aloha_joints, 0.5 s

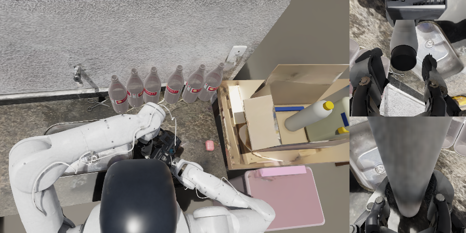R joints 94 29 -129 -132 -51 2 7, 331 -45 101, 59 79 -20, 80 -60 1, 50. L joints 126 87 -156 -88 -25 -55 -63, 330 -47 260, 0 -1 -100, -81 59 -1, 52. Camera 102 -21 1194, 32 -15 -94, -8 -99 13
[2.192, 1.515, -2.731, -1.539, -0.436, -0.954, -1.096, 0.43, 1.647, 0.502, -2.248, -2.312, -0.890, 0.030, 0.114, 0.42]

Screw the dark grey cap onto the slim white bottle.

[2.058, 1.592, -2.578, -1.532, -0.904, -0.356, -1.202, 0.44, 1.647, 0.502, -2.248, -2.312, -0.889, 0.030, 0.114, 0.08]
